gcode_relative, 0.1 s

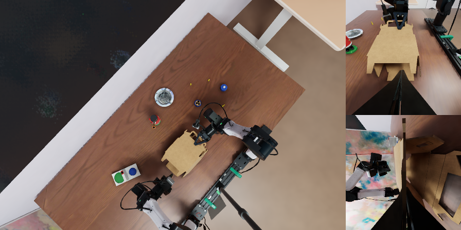R 273 -93 92, 13 94 -31, -4 -31 -95, 4. L 261 135 117, -4 -86 -51, -100 5 1, 0. Camera 358 -5 1345, 10 -9 -99, -75 -66 -1

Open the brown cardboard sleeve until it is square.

T1 G91 G1 X-0.4 Y-1.3 Z-6.1 A-1.5 B0.7 C-0.6 S0.0
